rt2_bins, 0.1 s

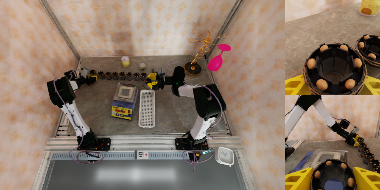R 344 -41 205, -1 100 -1, 100 1 -4, 49. L 528 403 29, 76 -54 -36, -57 -82 1, 50. Camera -115 3 852, 49 0 -87, 0 -100 0

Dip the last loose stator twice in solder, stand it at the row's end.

0 128 128 128 128 128 128 242 128 128 128 128 129 128 231
